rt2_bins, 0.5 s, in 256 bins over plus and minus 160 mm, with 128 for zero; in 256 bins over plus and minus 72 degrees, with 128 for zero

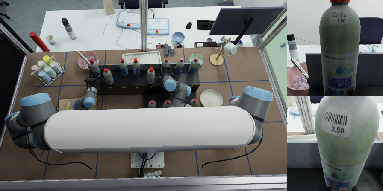R 577 -169 216, 70 -1 -71, -1 -100 0, 36. L 585 401 216, 94 -1 -34, -1 -100 -1, 37. Camera -149 16 1496, 39 0 -92, -3 -100 -1

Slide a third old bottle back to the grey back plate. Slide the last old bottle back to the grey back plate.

0 65 136 128 128 128 128 149 65 122 128 128 128 128 148
